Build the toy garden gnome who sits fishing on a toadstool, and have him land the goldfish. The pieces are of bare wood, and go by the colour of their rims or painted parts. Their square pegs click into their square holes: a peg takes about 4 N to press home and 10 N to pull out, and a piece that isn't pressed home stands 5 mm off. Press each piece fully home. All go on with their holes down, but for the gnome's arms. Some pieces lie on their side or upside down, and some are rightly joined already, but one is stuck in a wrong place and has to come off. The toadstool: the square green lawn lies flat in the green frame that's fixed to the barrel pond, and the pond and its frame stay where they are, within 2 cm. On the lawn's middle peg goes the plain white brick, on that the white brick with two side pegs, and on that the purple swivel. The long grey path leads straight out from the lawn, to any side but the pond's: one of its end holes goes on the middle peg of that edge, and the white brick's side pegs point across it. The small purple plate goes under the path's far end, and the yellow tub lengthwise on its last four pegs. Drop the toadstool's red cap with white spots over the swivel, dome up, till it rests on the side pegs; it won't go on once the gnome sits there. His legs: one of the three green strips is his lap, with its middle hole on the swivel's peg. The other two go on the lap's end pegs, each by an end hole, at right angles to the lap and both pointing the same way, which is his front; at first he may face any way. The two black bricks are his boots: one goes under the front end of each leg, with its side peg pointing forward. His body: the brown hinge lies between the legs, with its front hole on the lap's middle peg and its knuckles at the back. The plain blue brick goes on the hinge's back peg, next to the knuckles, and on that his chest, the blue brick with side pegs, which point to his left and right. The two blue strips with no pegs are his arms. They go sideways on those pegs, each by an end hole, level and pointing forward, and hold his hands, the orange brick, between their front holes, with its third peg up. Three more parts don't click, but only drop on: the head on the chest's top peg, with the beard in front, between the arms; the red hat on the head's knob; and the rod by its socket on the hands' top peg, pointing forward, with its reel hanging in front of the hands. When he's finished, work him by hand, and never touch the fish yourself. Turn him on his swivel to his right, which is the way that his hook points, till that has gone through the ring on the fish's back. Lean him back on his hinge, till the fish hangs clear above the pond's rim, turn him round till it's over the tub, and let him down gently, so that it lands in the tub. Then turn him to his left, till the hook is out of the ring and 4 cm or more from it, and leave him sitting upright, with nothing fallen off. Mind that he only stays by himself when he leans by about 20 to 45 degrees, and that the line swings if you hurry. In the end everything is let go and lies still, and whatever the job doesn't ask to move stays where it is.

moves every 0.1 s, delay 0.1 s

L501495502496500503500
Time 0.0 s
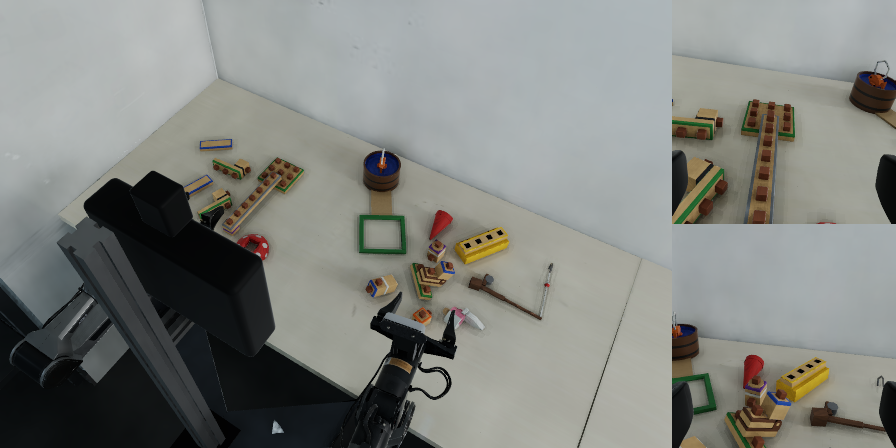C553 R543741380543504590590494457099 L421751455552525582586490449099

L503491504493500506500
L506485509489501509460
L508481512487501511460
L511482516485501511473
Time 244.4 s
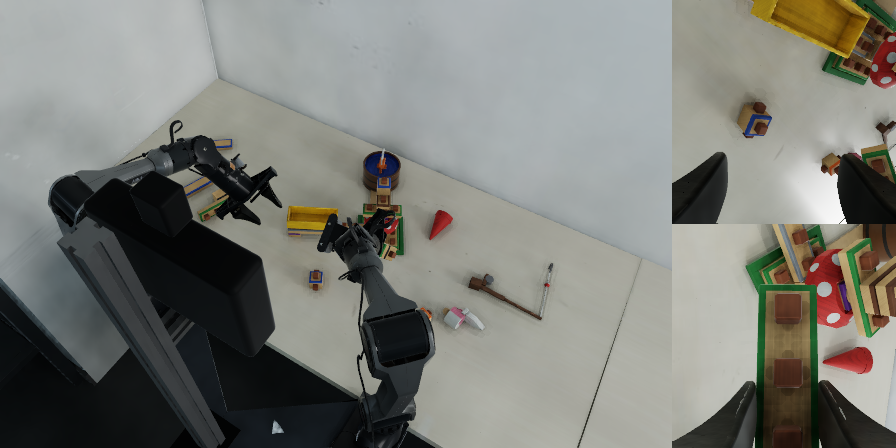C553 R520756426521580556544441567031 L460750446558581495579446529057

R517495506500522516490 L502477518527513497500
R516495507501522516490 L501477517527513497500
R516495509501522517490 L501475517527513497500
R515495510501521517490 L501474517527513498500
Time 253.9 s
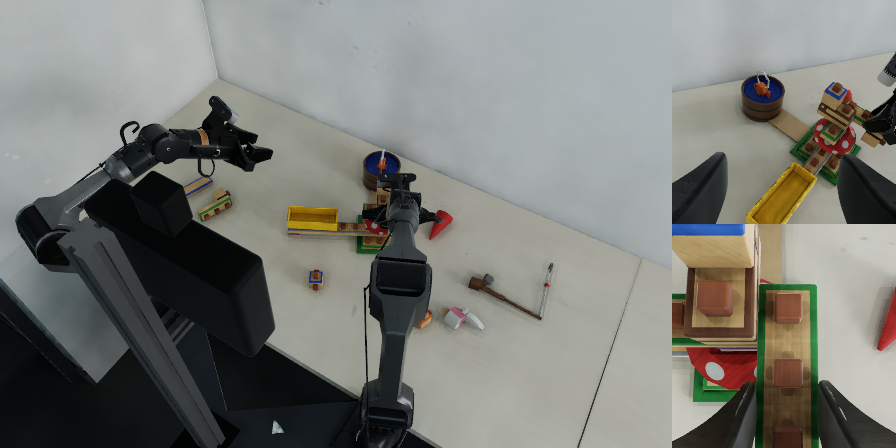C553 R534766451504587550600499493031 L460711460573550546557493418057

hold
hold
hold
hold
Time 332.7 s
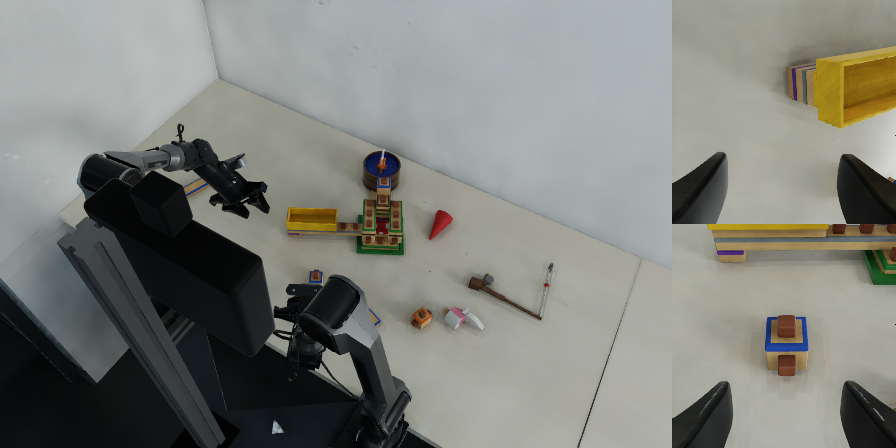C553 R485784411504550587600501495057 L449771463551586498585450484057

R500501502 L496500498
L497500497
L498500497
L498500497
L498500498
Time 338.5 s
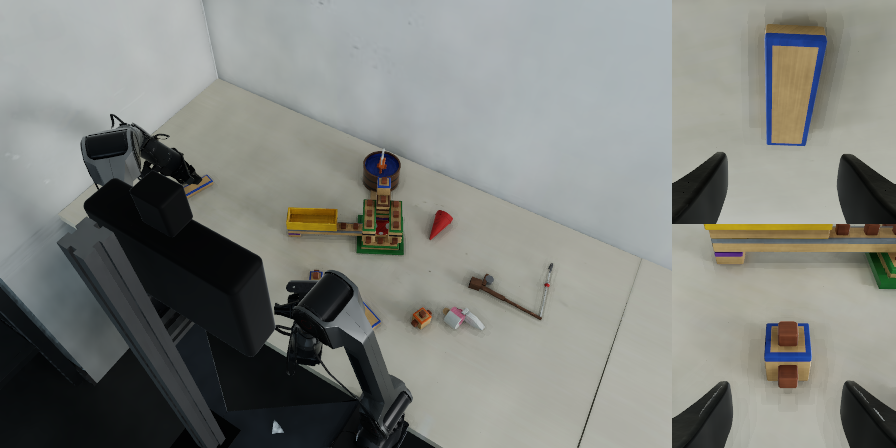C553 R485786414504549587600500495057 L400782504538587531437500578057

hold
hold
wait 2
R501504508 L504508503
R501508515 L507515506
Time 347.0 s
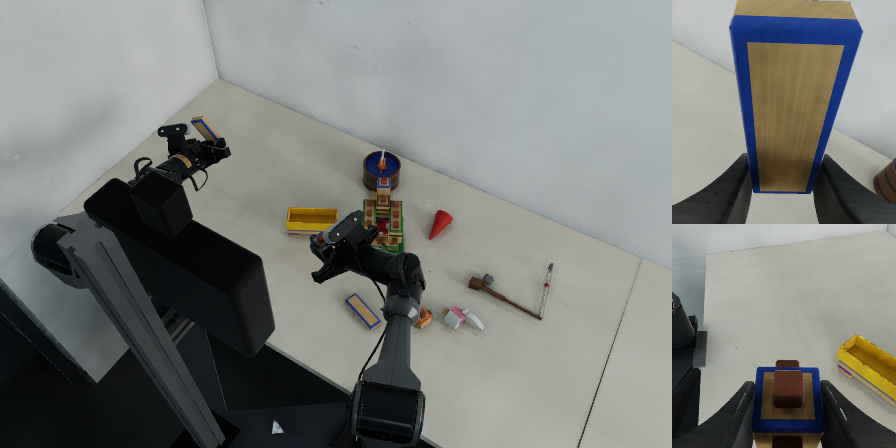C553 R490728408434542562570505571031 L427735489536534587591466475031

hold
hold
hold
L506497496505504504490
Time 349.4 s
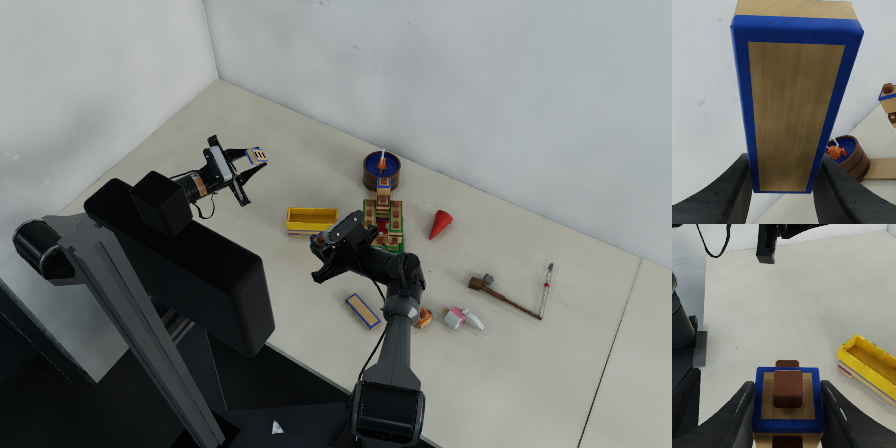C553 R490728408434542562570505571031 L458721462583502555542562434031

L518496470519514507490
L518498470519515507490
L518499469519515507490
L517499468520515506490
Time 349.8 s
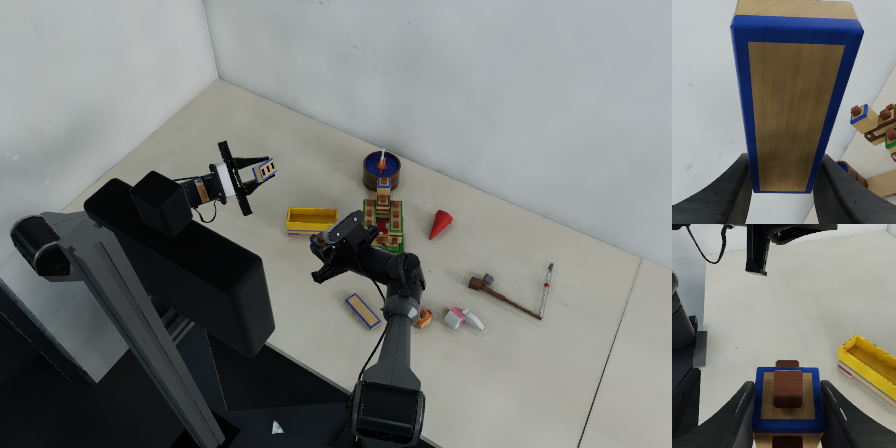C553 R490728408434542562570505571031 L464719452592498540526578444031

L517499468520515505490
L516500468519515504490
L516501467519516504490
L515502467519516504490
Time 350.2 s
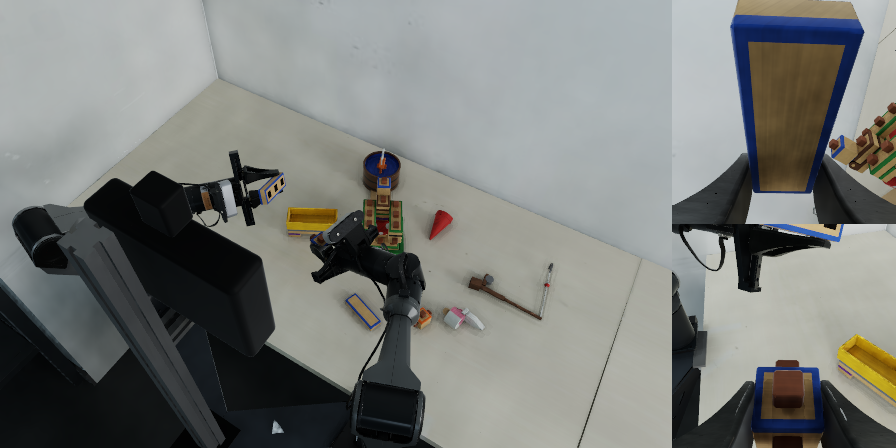C553 R490728408434542562570505571031 L470720441597497522513590459031

L514502467519517503490
L514501466519517502490
L515501466519518502490
L515502468517517501490
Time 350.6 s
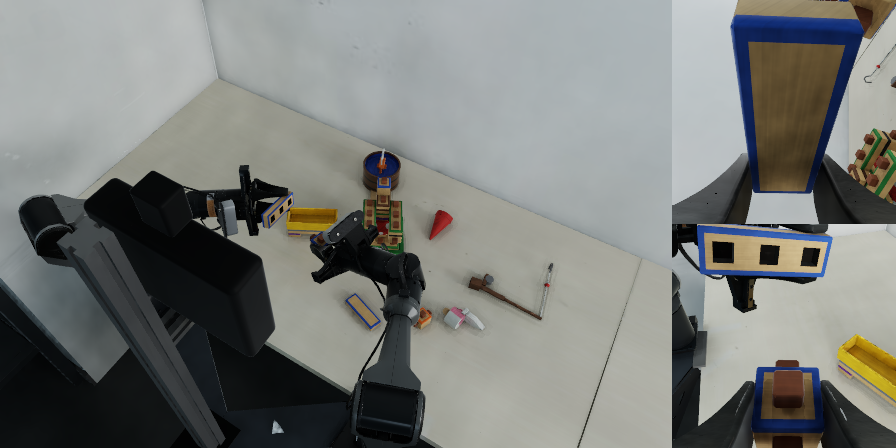C553 R490728408434542562570505571031 L475722430600499502502597476031

L513503472515515501490
L511503478512512500490
L510502484509510500490
L510502489507508500490
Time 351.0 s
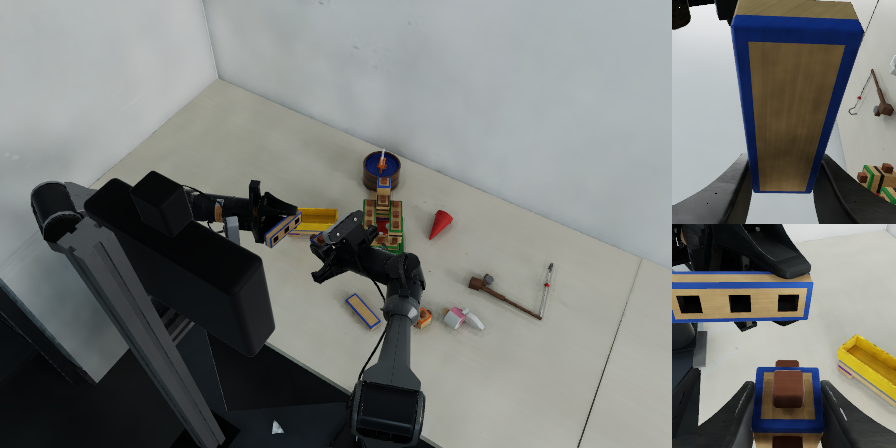C553 R490728408434542562570505571031 L479725421599502485496600491031

L509502491505506501490
L508501493505505501490
L508501495504504500490
L508501496504504500490
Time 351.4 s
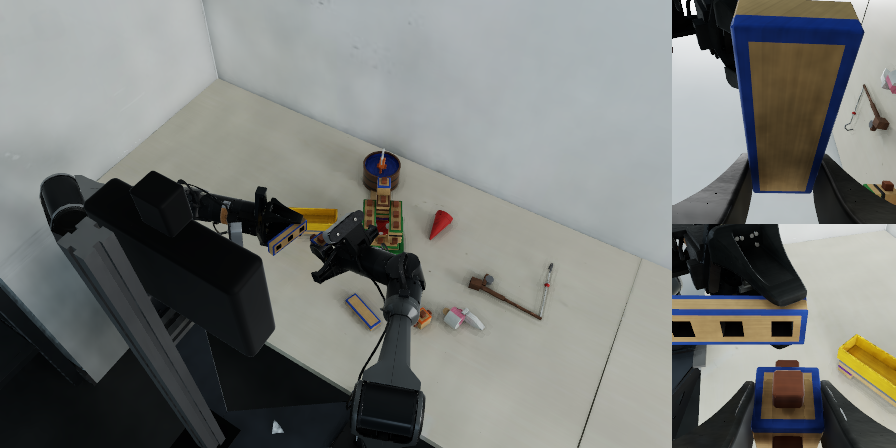C553 R490728408434542562570505571031 L481726417597505477495600497031

L508501495503504500490
L507500496503504500490
L505498498502503500490
L503497499
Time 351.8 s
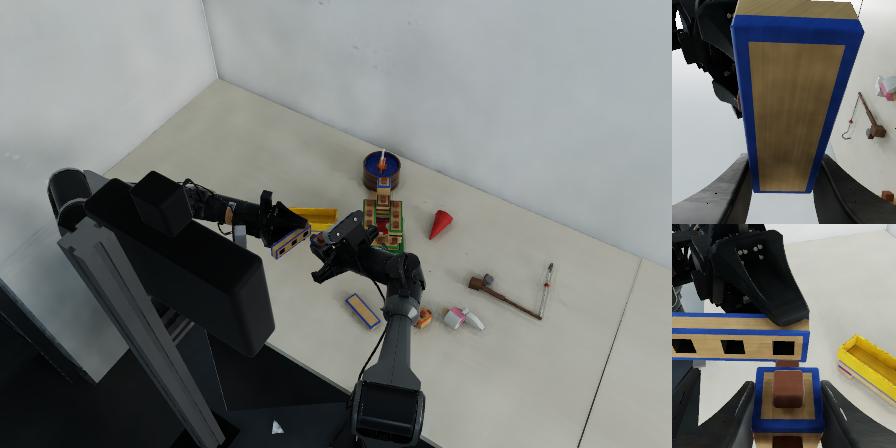C553 R490728408434542562570505571031 L483728415596506473494600500031

L502497501
L501497501
L501497502
L501497502
L501497502
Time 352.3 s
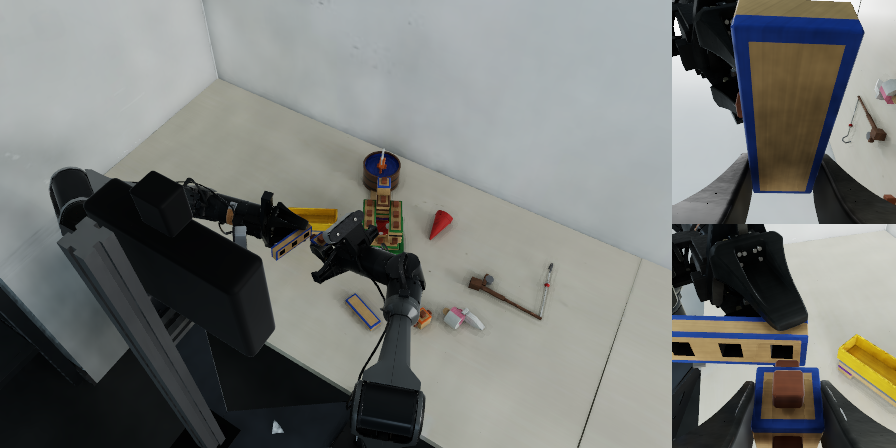C553 R490728408434542562570505571031 L483728415596506472494600501031

L501498502
hold
hold
hold
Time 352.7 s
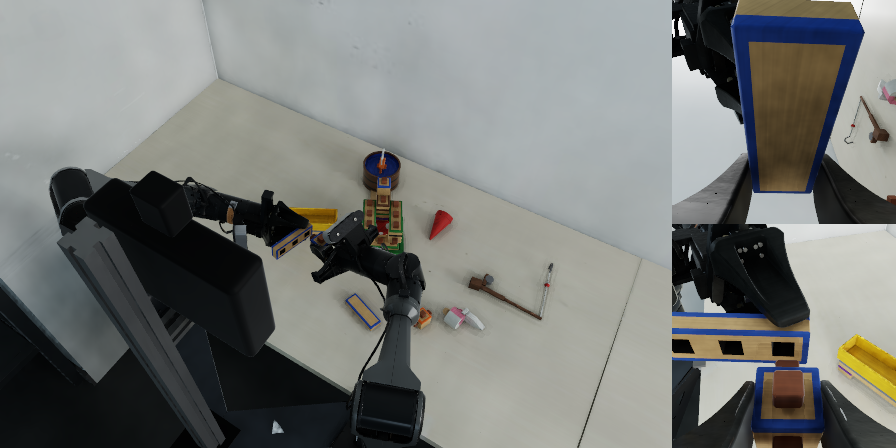C553 R490728408434542562570505571031 L484727415596506471494600501031

hold
R497499500499502498490
R495497501497504497490
R497497501498504497490
R501497501500504497490
R502498500501502498490
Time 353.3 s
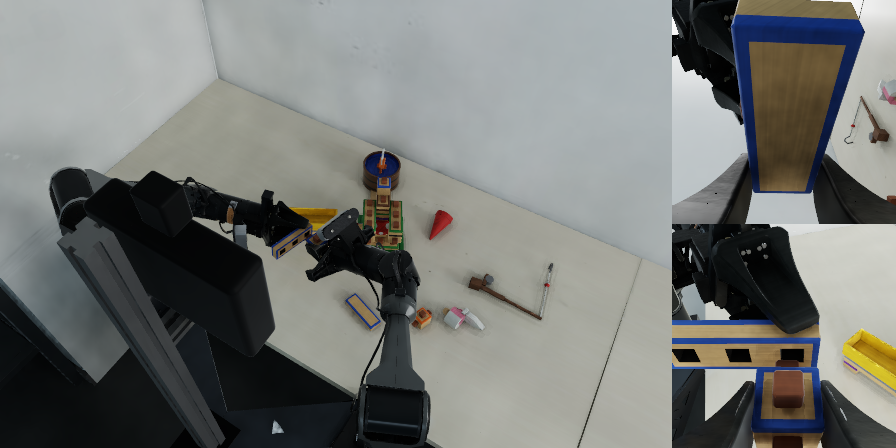C553 R488728408435545561571507570031 L484727415596506471494600501031

R501498501
R499498502
R499498502
R500498503
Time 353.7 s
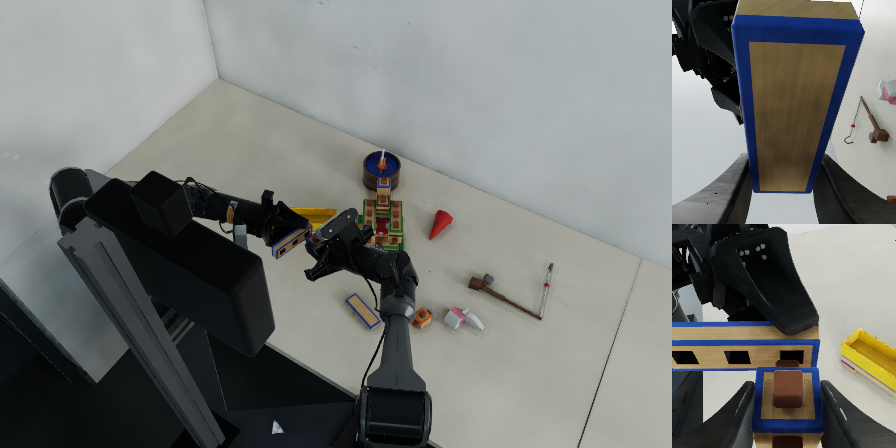C553 R488728408436546562572507569031 L484727415596506471494600501031

R501498502
R501499502
R501500501
R502500501
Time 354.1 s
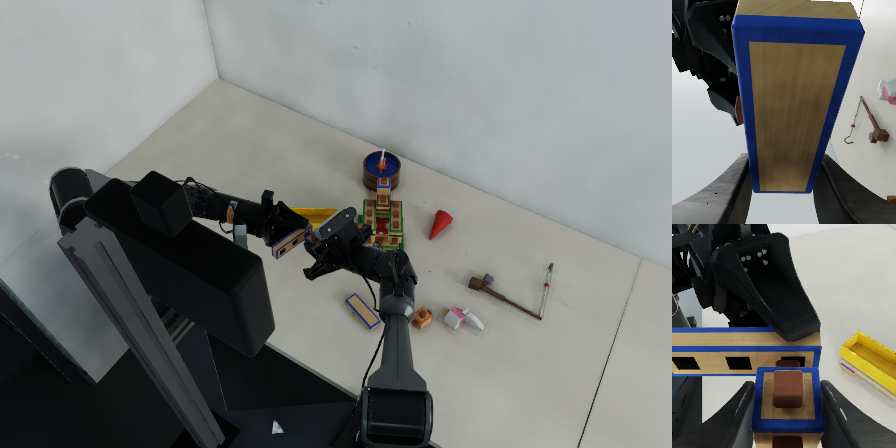C553 R487727409436545562572506569031 L484727415596506471494600501031

hold
hold
hold
hold
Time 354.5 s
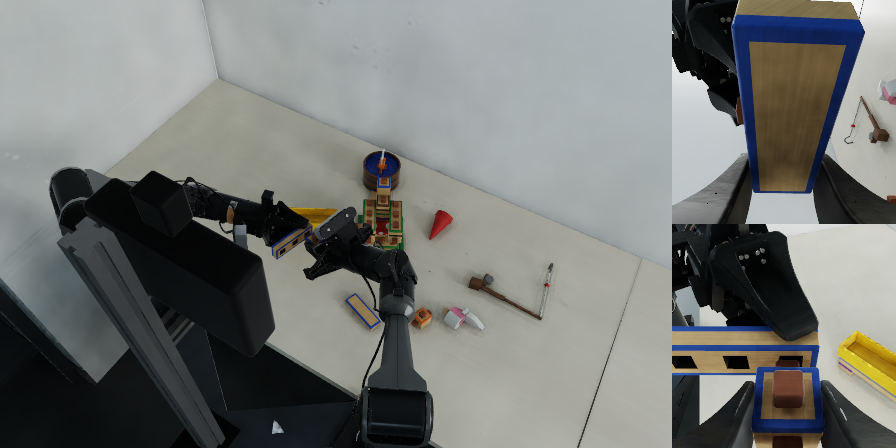C553 R488727409437546563572505569031 L484727415596506471494600501031

R503500499
R505500498
R504500497
R503500497
R498500497
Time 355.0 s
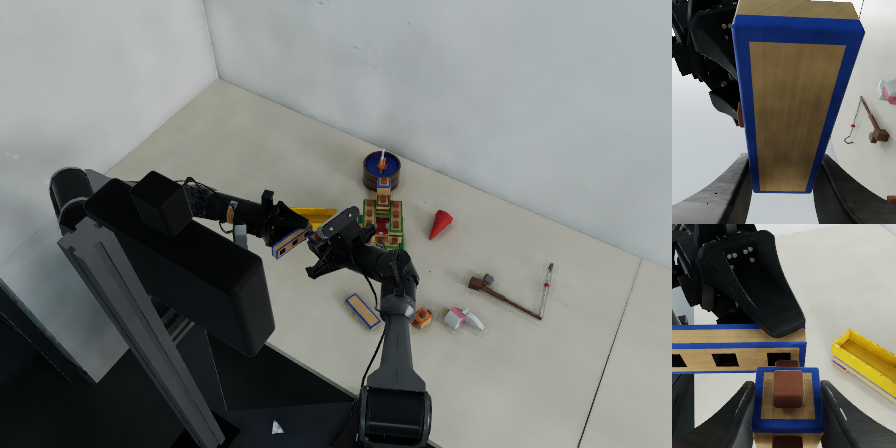C553 R489727409438546564574505567031 L484727415596506471494600501031

R496500499
R495500499
R496500500
R497500500
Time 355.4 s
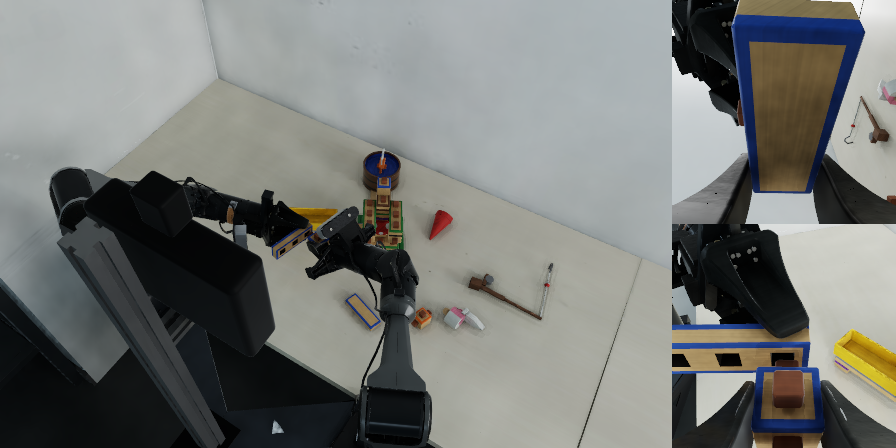C553 R489727409438546563573505568031 L484727415596506471494600501031

hold
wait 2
R499500501
R498500502
R498500502
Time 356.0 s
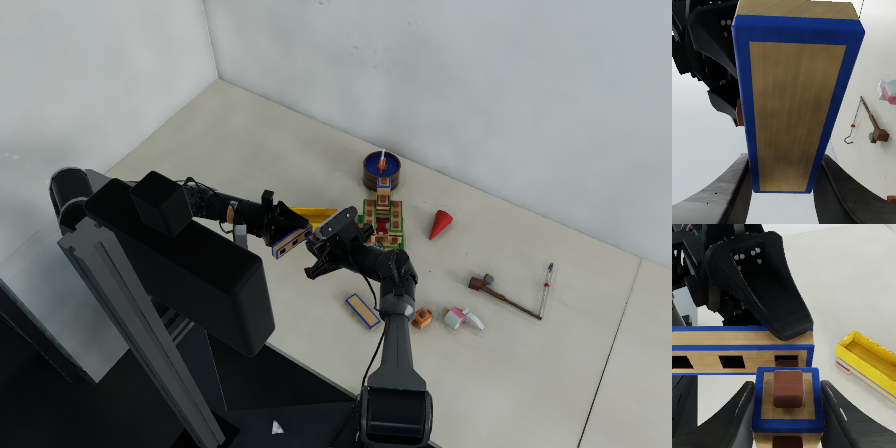C553 R488727409437546563573505569031 L484727415596506471494600501031

R498500502
R498500502
R498499502
R498499502
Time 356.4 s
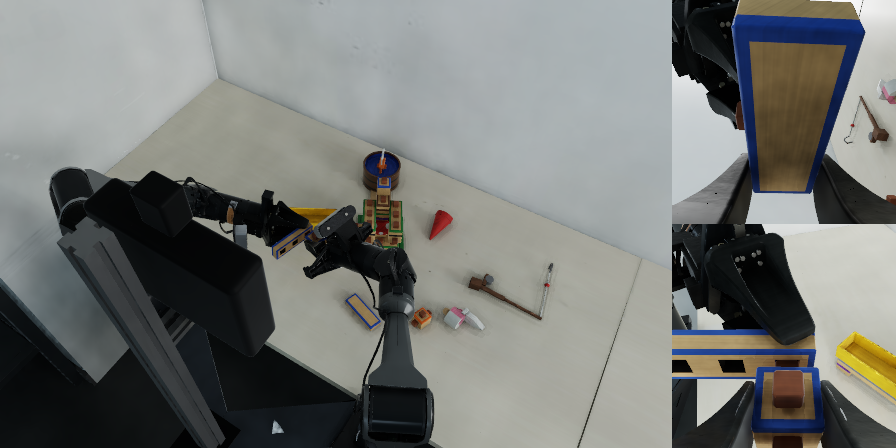C553 R487727410437546563572505569031 L484727415596506472494600501031

R498500503
R498500502
hold
hold
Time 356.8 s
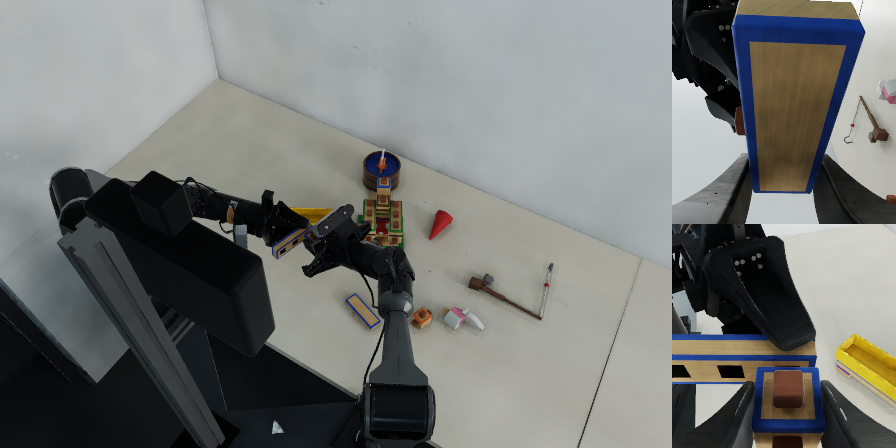C553 R487727410437546563572504569031 L484727415596506472494600501031

hold
hold
R499499501 L500500498
R497499503 L500500497
R496497504500500501490 L499499495501502499490
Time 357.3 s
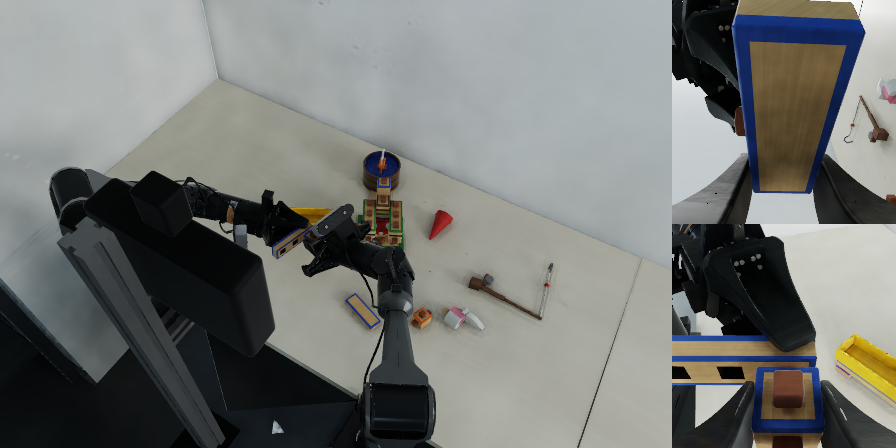C553 R487727411437546563572505569031 L484727415596506472494600501031

R495495504501500502490 L499499491501504499490
R494493503 L498498487501505498490
R493492503501500503490 L498497484501507498490
R494492502500501503490 L498497484501507498490
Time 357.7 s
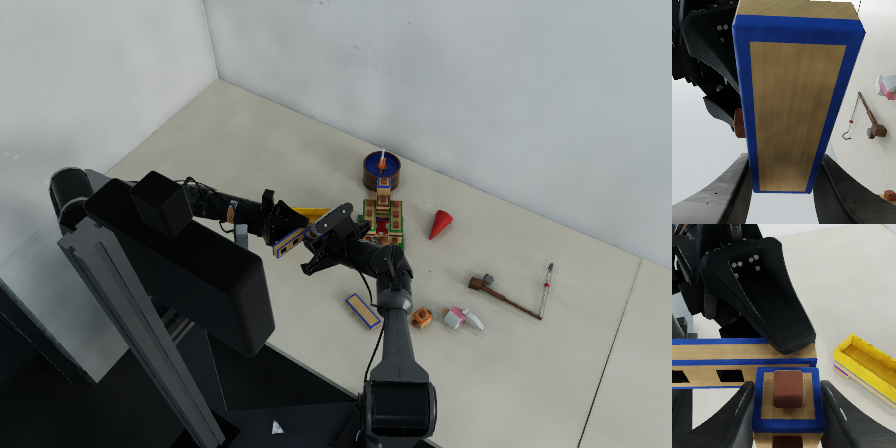C553 R486727412438546563573504568031 L484727416596507473494600501031

R494492502499503502490 L498497484501507498490
R495493501501499504490 L498497484501507498490
R496494500502494505490 L498497483501507498490
R495493500502496505490 L498497483502507498490
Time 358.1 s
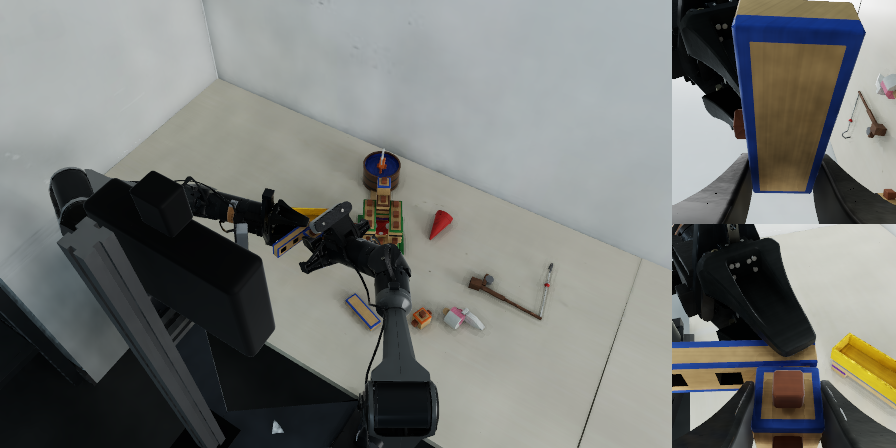C553 R486727412439546564574504567031 L484727416596506473493600500031

R495493500502500504490 L498498483502507498490
R495494499500501502490 L498498484502507498490
R496494500498500501490 L498498485501506498490
R496494500499500502490 L498498485501506498490
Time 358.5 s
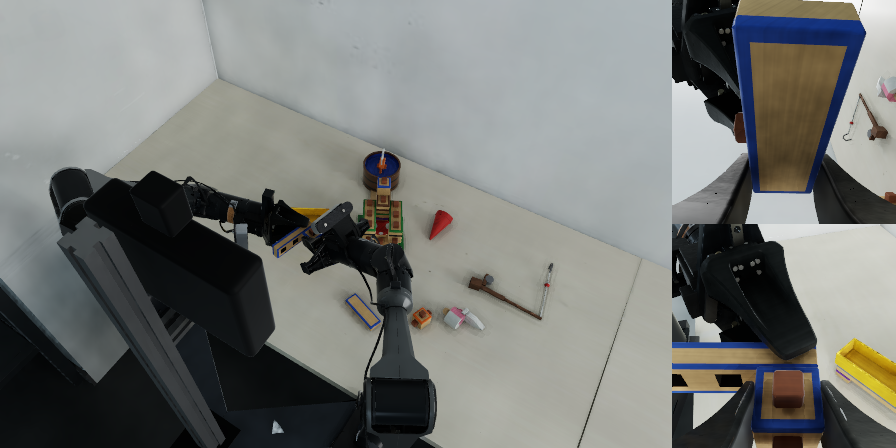C553 R486727412437545563572504569031 L484727416596506472494600500031

R496494500500501503490 L498498486502506498490
R497496500 L498499489502504499490
R498497499500501502490 L498500492502503499490
R498498499 L499500495501502499490
R499499498500500501490 L499500498501501499490
R500500498 L499500500501499500490
R500500498500500500490 L499500501
R500501497
R500500497
R500500498
R500500498
R500500498
R500500498
R500501498
R500501498
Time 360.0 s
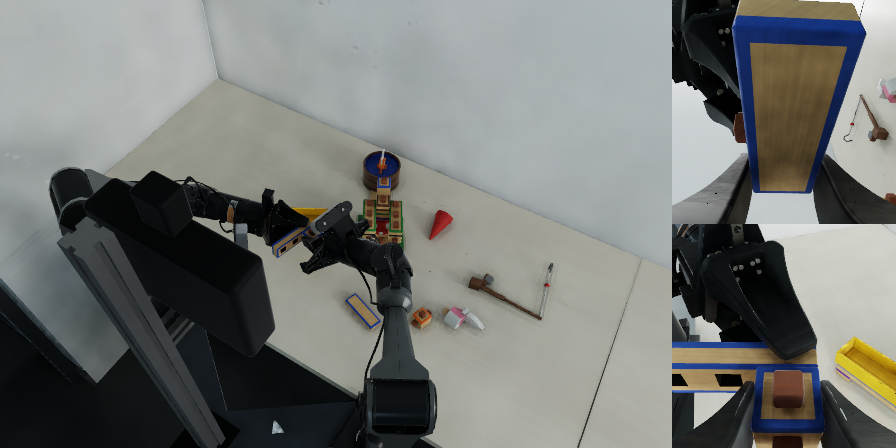C553 R486727412437546563572505569031 L484727416596506472494600500031

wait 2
L500501502
L500501502
L500501502
R500501499499500500519
R500501499499500500519
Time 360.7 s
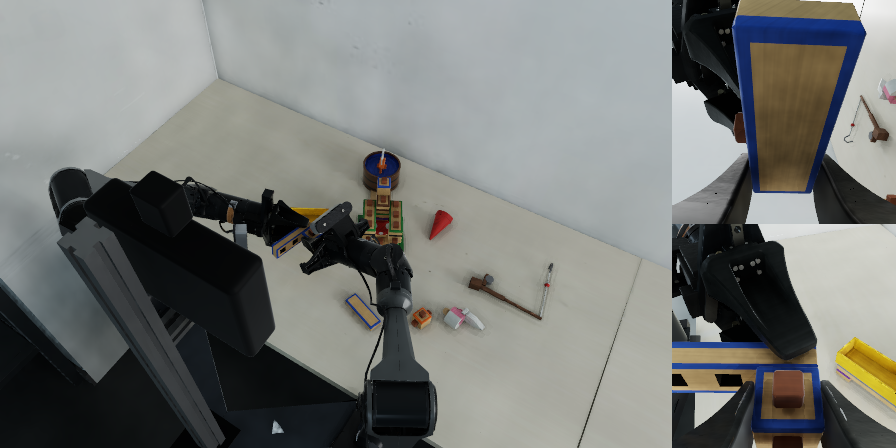C553 R486727412437546563572505569032 L484727415596506472494600500031

R500500500500500500516
R500499500
hold
hold
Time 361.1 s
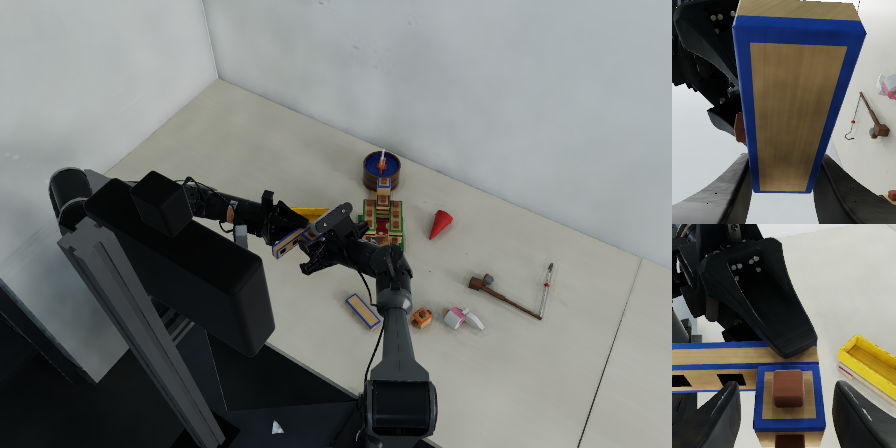C553 R486727411437546563573506568048 L484727415596507472494600503031

hold
R507493494
R514488486
R515487474501501500500
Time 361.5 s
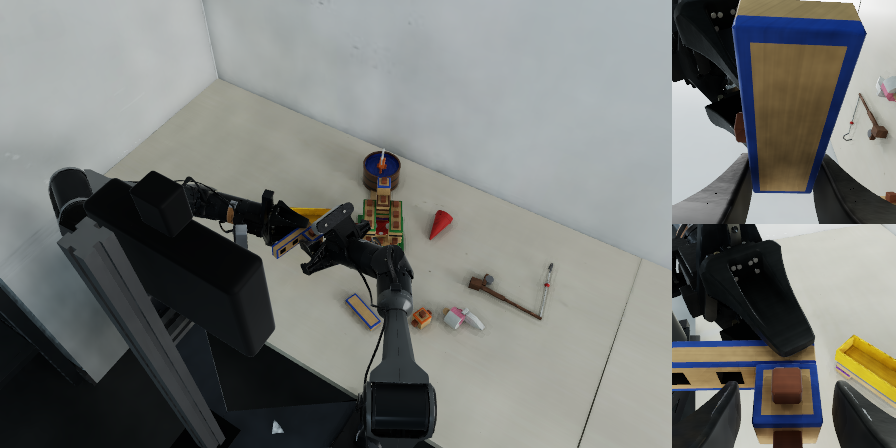C553 R487726411438546564573505568048 L484727415596507472494600502031

R512487464501501501500
R507492469
R499505470498505507509
R492516470497509512509
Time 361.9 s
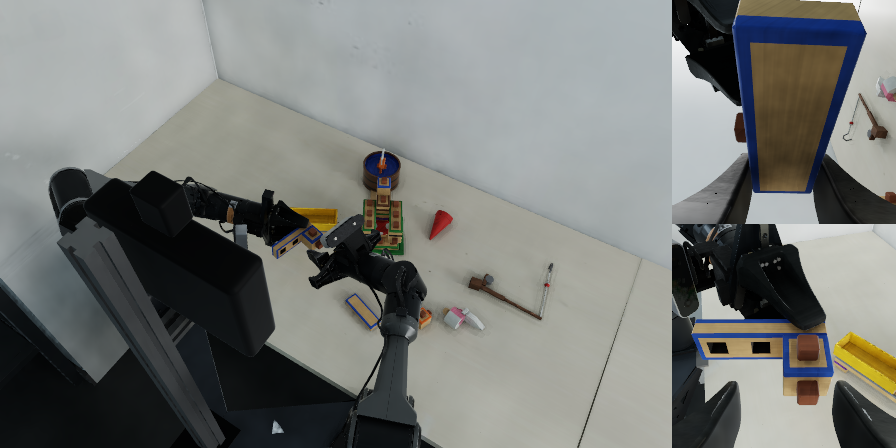C553 R491722400438543565574504568050 L484727416596507472494600501031

R493515478497509511505
R496517486496512513500
R499519491494514515500
R502526495491517518500
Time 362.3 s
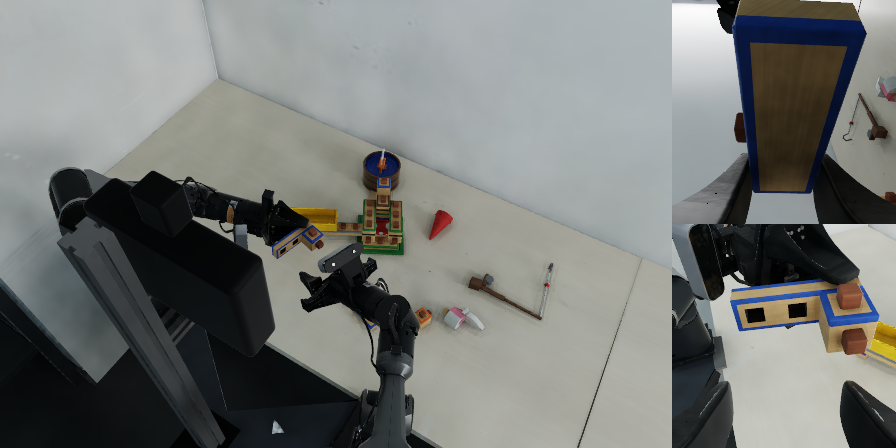C553 R488728392440539570579514560057 L484727416596507472494600501031

R504528498489517518500
R508529501488518517500
R510530502488518516500
R512531503487518515500
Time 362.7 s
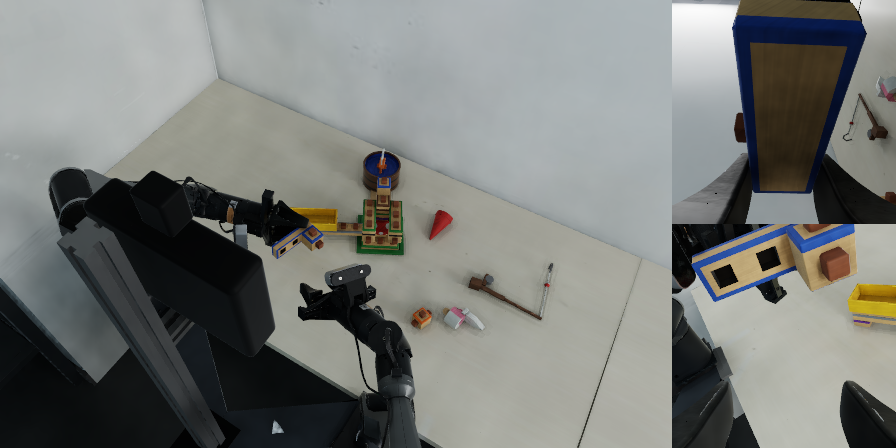C553 R489738390445537575583535543057 L484727415596507472494600501031

R514533503487519514500
R516534503486519512500
R518536503486520511500
R520537502485520509500
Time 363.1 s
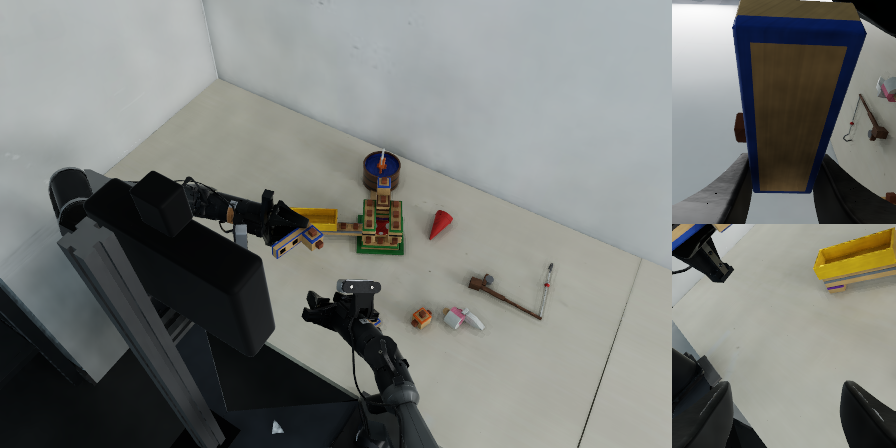C553 R492749390454542578583552521057 L484727415596506472494600501031

R521540502484520507500
R523541500484521504500
R525541498485521502500
R520528499489516500500
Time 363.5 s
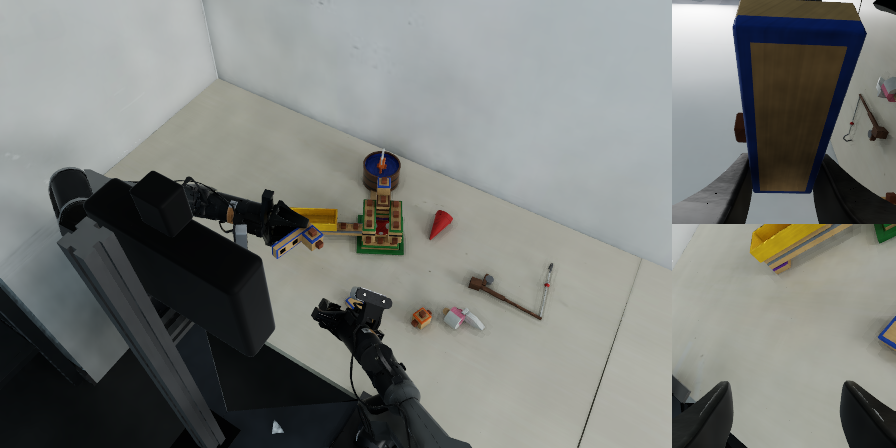C553 R498762389467551579580560495057 L484727415596506472494600501031

R522525499490517499500
R525527500490518497500
R530529501489521495500
R533526502490523494500
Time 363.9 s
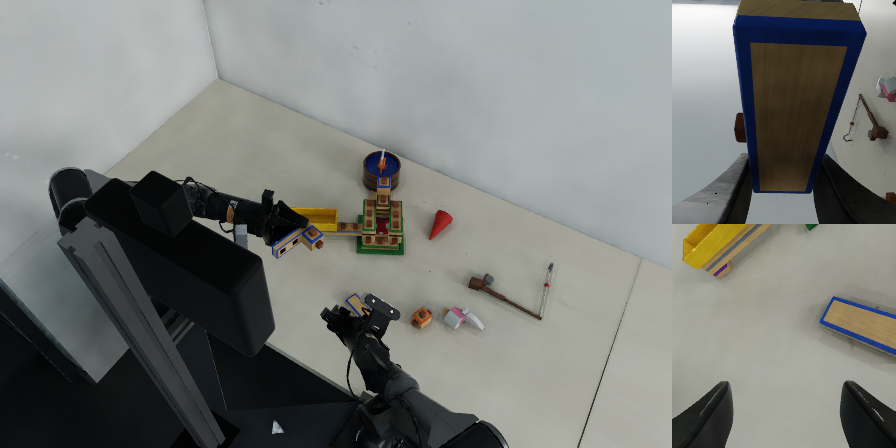C553 R505770389482561577576559472057 L484727415596506472494600501031

R534523501492522490500
R535521499493522489500
R537519497494522486500
R538517495495521484500
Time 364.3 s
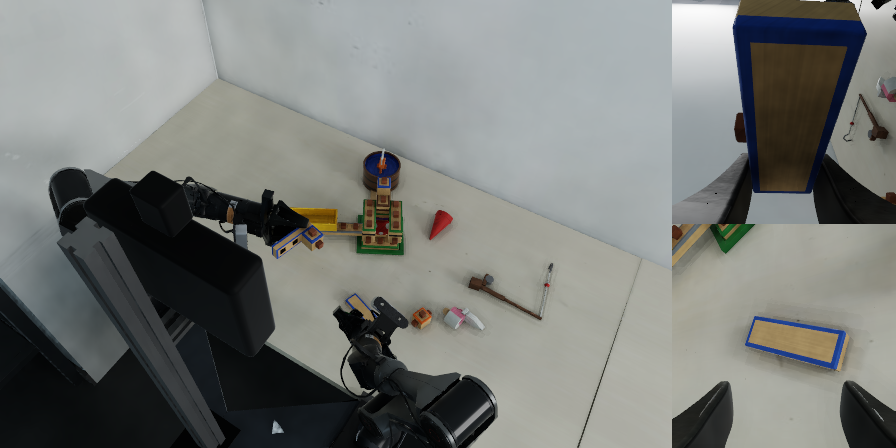C553 R514778389505569573572548450057 L484727415596506472494600501031

R538513494496519482500
R537510493497517480500
R535505494498515478500
R533501495499513478500
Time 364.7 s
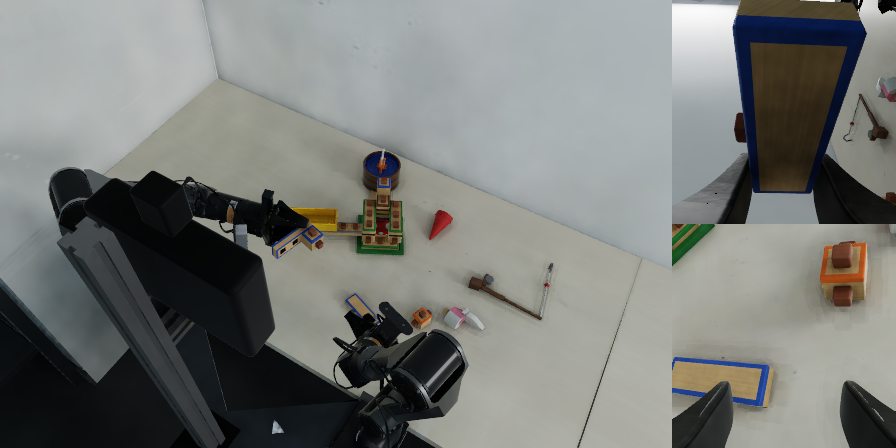C553 R525783387532569565569530434057 L484727415596506472494600501031

R526497502500512477500
R519495508501511477500
R512497513501510478500
R508500514500508481500
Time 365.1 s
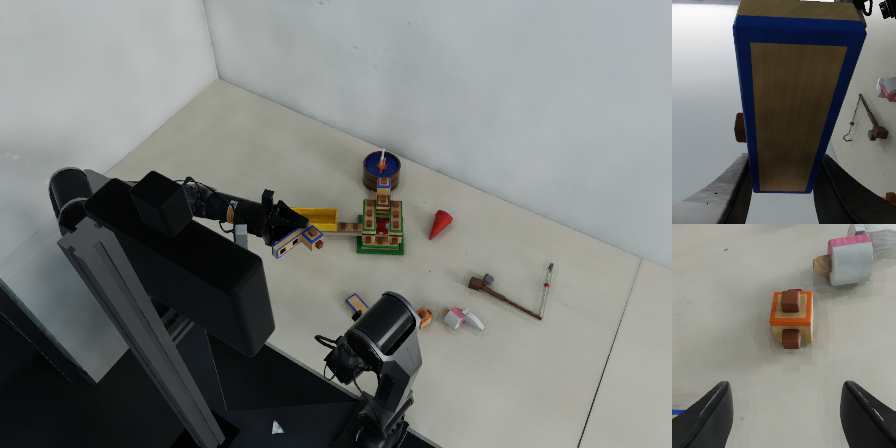C553 R533783387556559558565511425057 L484727415596506472494600501031

R506501513500507485500
R508502509500505490500
R511502506500505494500
R512502504500504496500
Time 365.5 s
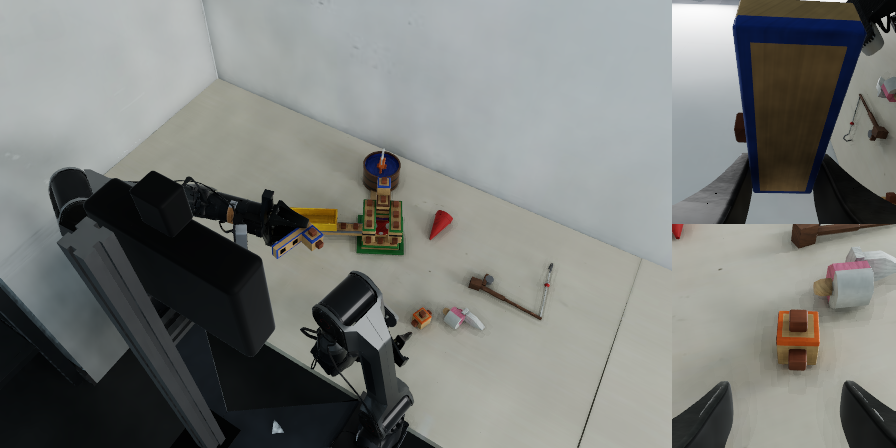C553 R534785391567551553562502421057 L484727415596506472494600501031

R510502505501503497500
R509503505501502497500
R508502505501502498500
R505500504
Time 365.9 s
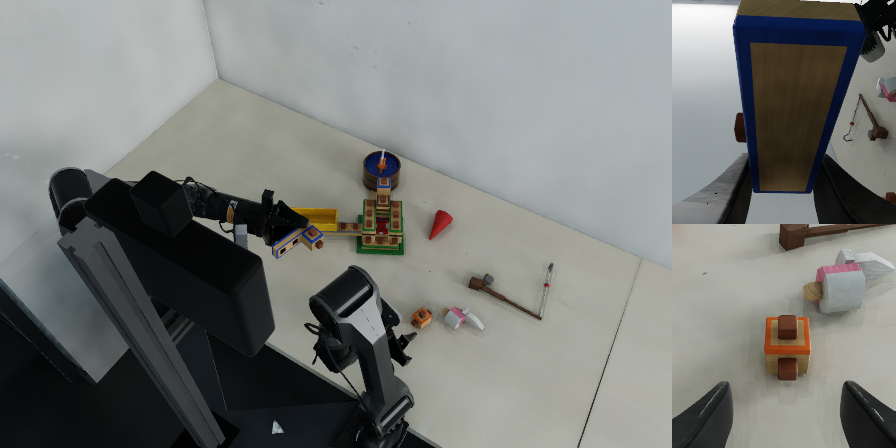C553 R537786392570551551559501419057 L484727415596506472494600501031

R503499503
R503499502
R503499502
R503499501
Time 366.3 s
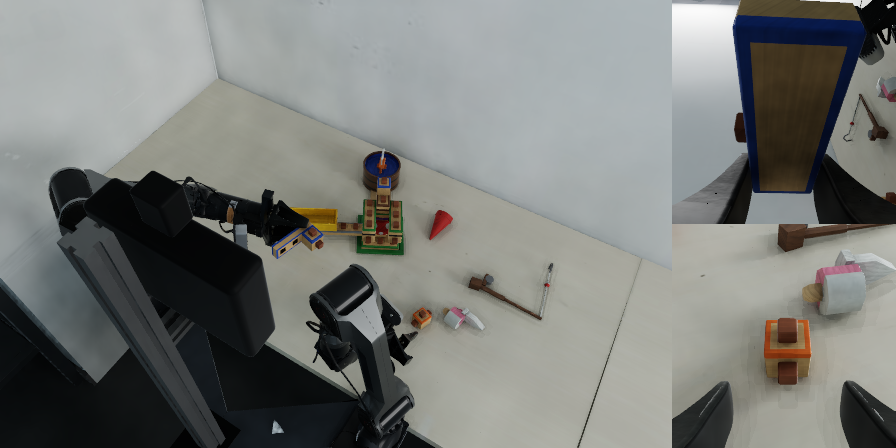C553 R537786393570551550558501419057 L484727415596506472494600501031

R502499501
hold
hold
hold
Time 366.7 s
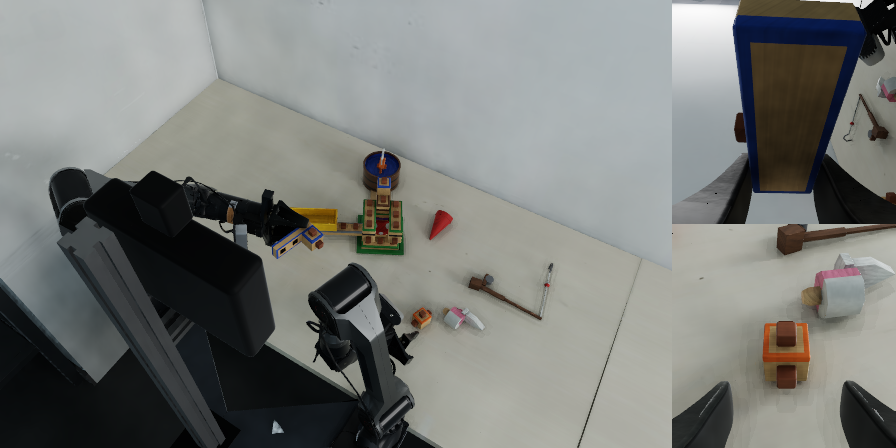C553 R538786393571550551558500419057 L484727415596506472494600501031

hold
hold
R506504505
R512508509
R516511512
